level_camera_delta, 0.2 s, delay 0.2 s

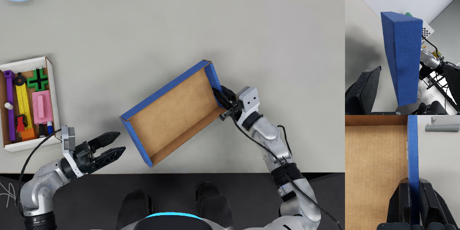R 115 853 320, -65 16 74, 76 15 63, 9. L -124 795 170, 89 -4 46, 30 -72 -63, 69. Camera 938, 0 96 28, 100 0 0

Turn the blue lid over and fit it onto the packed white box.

R500499500500500500491 L518503512504503495487
